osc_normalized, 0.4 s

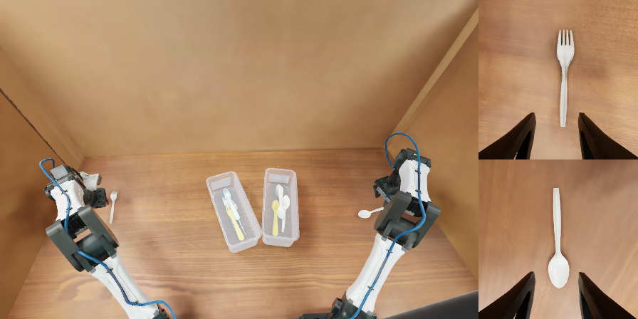R 389 -548 98, 2 -11 -99, -97 -26 0, 42. L 428 563 92, 36 6 -93, 20 -98 1, 42. Camera -66 52 891, 66 -4 -75, -5 -100 1

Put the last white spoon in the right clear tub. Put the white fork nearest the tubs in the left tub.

[-0.003, -0.001, -0.091, 0.003, 0.005, 0.000, 0.12, 0.032, -0.038, -0.097, -0.008, 0.008, -0.016, 0.12]
